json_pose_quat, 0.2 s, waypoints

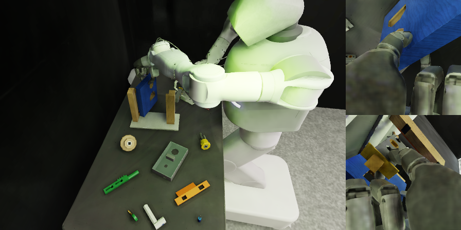R 369 -190 86, 30 78 -55, -93 36 0, 18, tips -48 -78 196, -46 -103 196, -29 -73 101, -9 -76 96, 11 -84 87. L 548 -111 203, 14 13 -98, 92 -37 8, 26, tips -44 79 195, -45 115 195, -23 80 98, -2 81 92, 15 86 84. Camera 364 727 826, 4 -70 -72, -100 -5 0
{"right": {"position": [0.369, -0.190, 0.086], "rotation": [0.390, -0.498, 0.726, 0.270], "gripper": 0.018, "thumb": [-0.048, -0.078, 0.196], "index": [-0.046, -0.103, 0.196], "middle": [-0.029, -0.073, 0.101], "ring": [-0.009, -0.076, 0.096], "little": [0.011, -0.084, 0.087]}, "left": {"position": [0.548, -0.111, 0.203], "rotation": [0.014, -0.824, -0.559, -0.093], "gripper": 0.026, "thumb": [-0.044, 0.079, 0.195], "index": [-0.045, 0.115, 0.195], "middle": [-0.023, 0.080, 0.098], "ring": [-0.002, 0.081, 0.092], "little": [0.015, 0.086, 0.084]}}

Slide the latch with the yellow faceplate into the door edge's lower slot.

{"right": {"position": [0.381, -0.199, 0.086], "rotation": [0.395, -0.492, 0.729, 0.266], "gripper": 0.000}, "left": {"rotation": [0.015, -0.824, -0.559, -0.092], "gripper": 0.000}}
